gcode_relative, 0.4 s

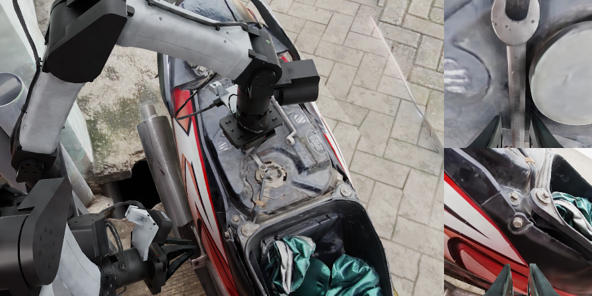R 207 -13 189, 92 6 -38, 23 -89 40, 15. L 389 121 230, 0 0 -100, 99 15 0, 22. Camera 181 -245 908, 20 48 -85, 92 -38 0

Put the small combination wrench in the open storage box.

T1 G91 G1 X-0.2 Y-0.1 Z-0.3 A0.0 B0.0 C0.0 S13.7
T2 G91 G1 X-0.8 Y0.2 Z1.0 A0.1 B0.1 C0.0 S0.0
